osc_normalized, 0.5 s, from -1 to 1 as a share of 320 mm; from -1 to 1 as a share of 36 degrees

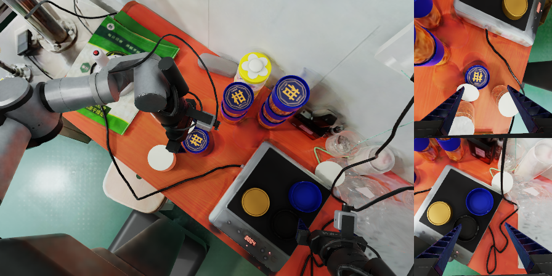R 367 -389 152, 43 20 -88, 42 -91 0, 103. L 392 61 126, -8 -40 -91, -96 -22 18, 103. Camera 293 -59 885, 16 10 -98, 52 -85 0

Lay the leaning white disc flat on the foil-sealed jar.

[0.000, 0.000, 0.000, 0.000, 0.000, 0.000, -1.00, 0.087, 0.129, -0.068, 0.109, 0.096, -0.004, -1.00]
